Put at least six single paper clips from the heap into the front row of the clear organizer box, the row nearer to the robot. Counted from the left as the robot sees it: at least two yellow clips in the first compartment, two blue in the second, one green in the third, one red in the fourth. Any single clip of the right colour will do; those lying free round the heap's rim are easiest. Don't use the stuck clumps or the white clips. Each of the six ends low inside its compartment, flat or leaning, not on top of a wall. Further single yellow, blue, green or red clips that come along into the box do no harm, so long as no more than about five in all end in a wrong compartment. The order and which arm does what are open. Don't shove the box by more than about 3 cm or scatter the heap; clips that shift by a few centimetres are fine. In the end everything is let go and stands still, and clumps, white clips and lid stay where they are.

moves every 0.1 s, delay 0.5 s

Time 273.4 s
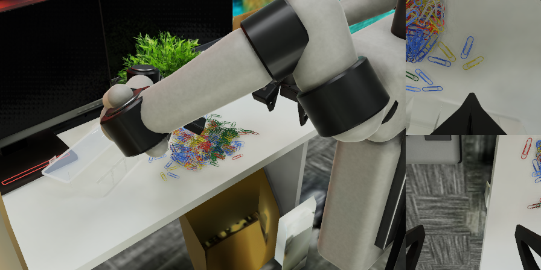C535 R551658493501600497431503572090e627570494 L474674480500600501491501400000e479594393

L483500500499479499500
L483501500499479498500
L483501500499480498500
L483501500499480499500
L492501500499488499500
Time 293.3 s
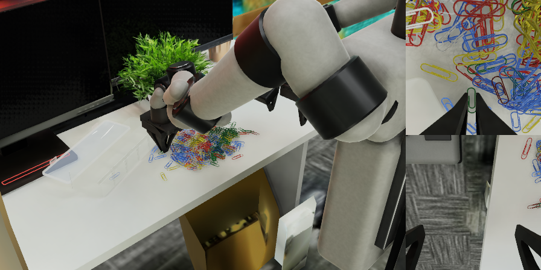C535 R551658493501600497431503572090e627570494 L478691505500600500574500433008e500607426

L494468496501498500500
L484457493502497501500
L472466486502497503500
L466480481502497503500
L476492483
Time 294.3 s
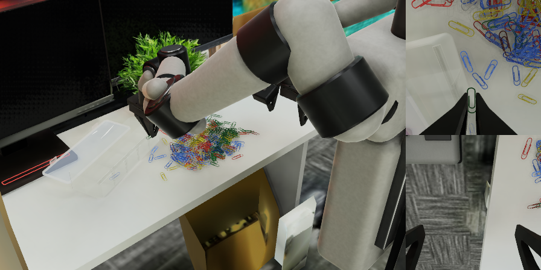C535 R551658493501600497431503572090e627570494 L468677499496600503575505435008e490602416

L491498496502499500500
L489497496
L489498495
L493498497
L494498498501500500500
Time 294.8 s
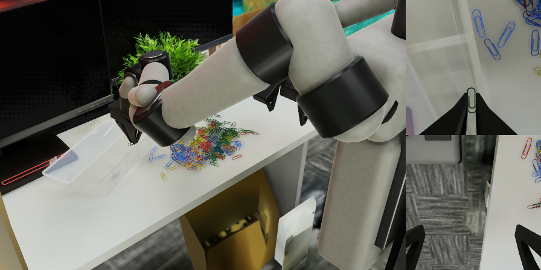C535 R551658493501600497431503572090e627570494 L460676494495600505577507436008e487602410

L494498498
L494497499
L494497499501499500500
L496497500
L497498500
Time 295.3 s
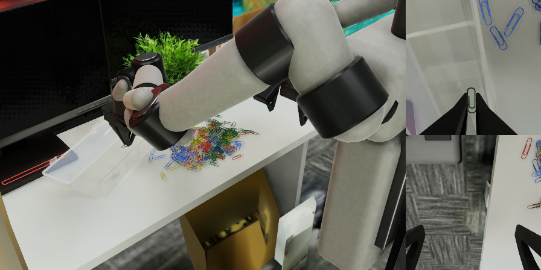C535 R551658493501600497431503572090e627570494 L456676492494600506577508437008e486602408

L499498502
L499498502
L499497501
L499497501
L500498501
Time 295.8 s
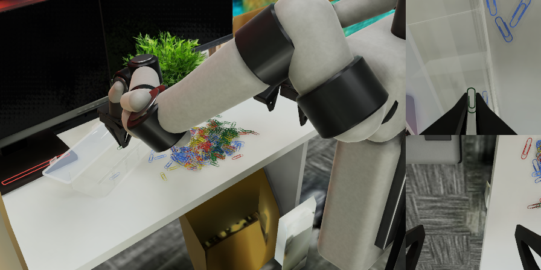C535 R551658493501600497431503572090e627570494 L454676491494600506577509437008e485602407

L499498501
hold
hold
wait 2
L502508501
L503516502
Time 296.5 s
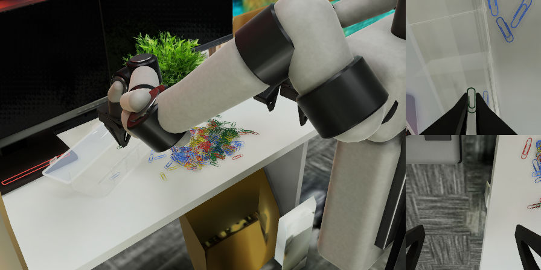C535 R551658493501600497431503572090e627570494 L454676491494600507578509438008e485602408

L501520502
L501520501
L498513501
L498508502
L499503502501501501514
L499501501501501501506
L499493500
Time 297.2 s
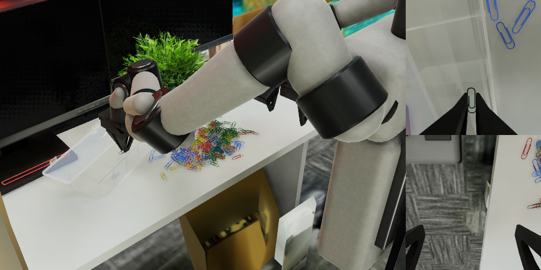C535 R551658493501600497431503572090e627570494 L455682491495600507578508438008e487604409

L498485500
L502478500499504501505
L505472500497507500505
L518481505497511499500
L528493508497512499500
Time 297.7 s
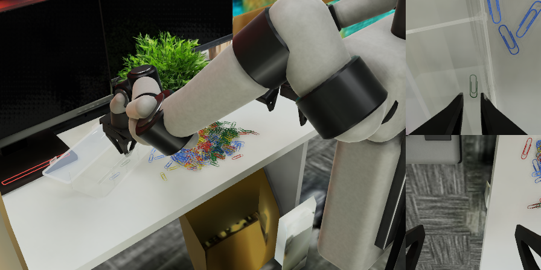C535 R551658493501600497431503572090e627570494 L455683492495600508578509438014e487605410

L536501510497513499500
L536511509497513498500
L530513510498512499500
L523515507497510500500
L519517503497507499500
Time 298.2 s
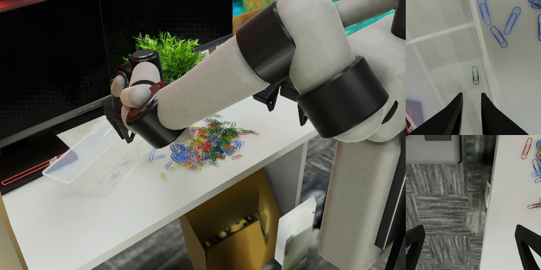C535 R551658493501600497431503572090e627570494 L459673494495600506570508429018e485601409

L511511500497505500500
L506511499498506500500
L502513498498506500500
L501514498498505500500
L501511498498505500500
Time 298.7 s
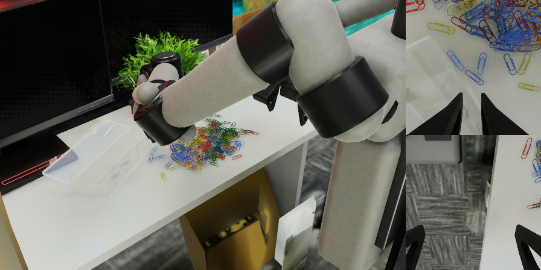C535 R551658493501600497431503572090e627570494 L473678499499600504557504418018e488602412

L502508501499505501500
L500507501499504501500
L500508500499504500500
L500508500499504500500
L499506500
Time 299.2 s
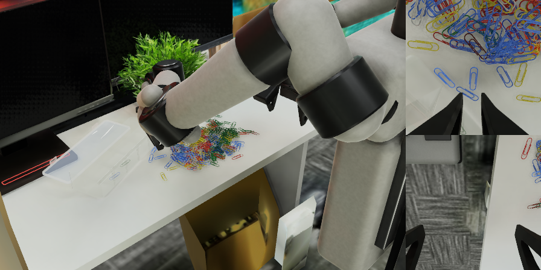C535 R551658493501600497431503572090e627570494 L475684498501600501550500413018e489604413

L500503501
hold
L498501501
L498501500
hold
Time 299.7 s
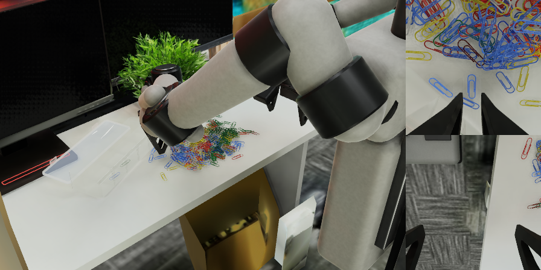C535 R551658493501600497431503572090e627570494 L476686498501600499545499411018e490604414

hold
hold
L500507500
L500513500
L501514499
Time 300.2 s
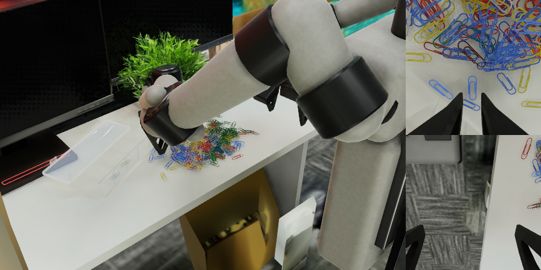C535 R551658493501600497431503572090e627570494 L475687498501600499544499410018e491605415

L501510499
L500504501501500500495
L501503500501500500495
L501502500501500500495
L501502500500500500495
L502502499500500500495
L501502499500500500495
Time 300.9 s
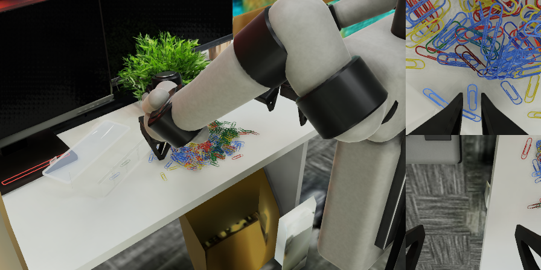C535 R551658493501600497431503572090e627570494 L475691498500600500544500410018e492606416

L501502499500500500495
L501502500500500500495
L500501500500500500495
L500501499500500500495
L501502499500500500495
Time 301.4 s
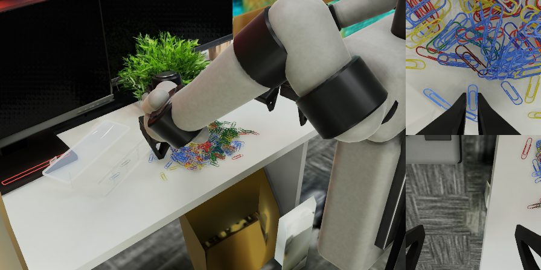C535 R551658493501600497431503572090e627570494 L475691498500600500544500410009e492606416

L501492500500499500507
L501483500
L494468494500493500500
L484459487499487500500
L472467481499486500500
L469481477498487500500
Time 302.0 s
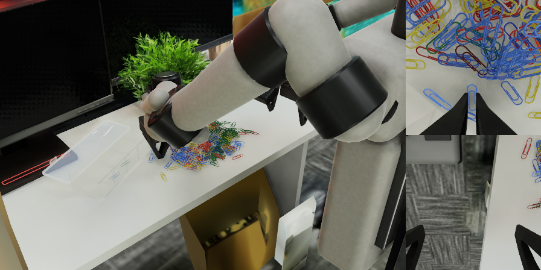C535 R551658493501600497431503572090e627570494 L475690499500600500544500410008e491605414

L474491477498489499500
L475494478498489498500
L476496481499489498500
L477498481499489499500
L486499486499493499500
